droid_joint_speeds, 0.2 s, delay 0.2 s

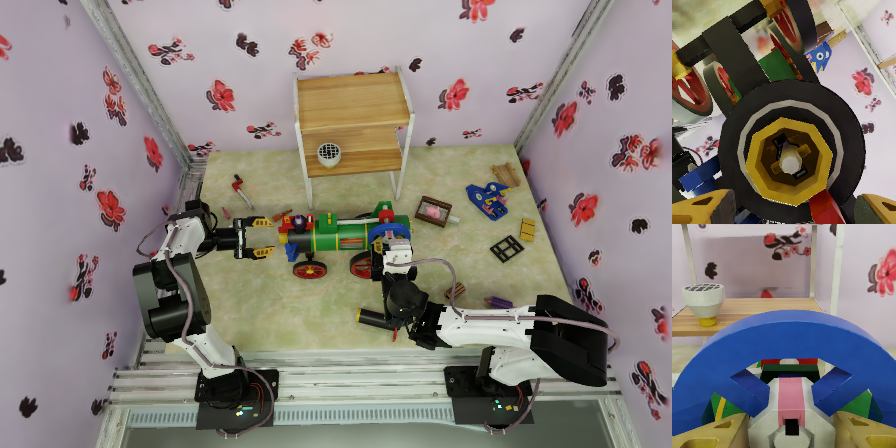R joints 66 80 31 49 65 -2, 272 -69 230, 100 1 -1, 1 -100 3, 34. L joints 13 99 66 -58 71 -52, 331 226 164, 23 -91 -33, 83 1 56, 52. Camera -129 44 961, 53 1 -85, -1 -100 -2

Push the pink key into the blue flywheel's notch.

[0.11, -0.09, -0.06, -0.05, 0.21, 0.01, 0.50, 0.00, 0.00, 0.00, 0.00, 0.00, 0.00, 0.45]
